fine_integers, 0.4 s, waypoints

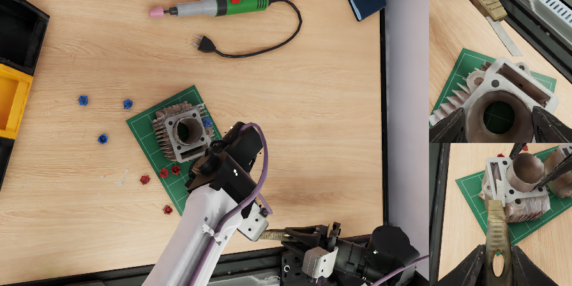R 112 -156 136, 23 68 -70, 96 -5 27, 23. L 174 -33 106, -48 -47 -74, -74 68 5, 54. Camera 306 207 714, 0 -33 -94, -2 -94 33
11164,-15606,13625,-18056,-19077,-10126,2276,17405,-3342,10612,10010,-22212,3186,5382

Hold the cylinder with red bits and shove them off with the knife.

11164,-15606,13625,-18056,-19077,-10126,1208,17373,-3427,10597,9976,-22311,3339,6767
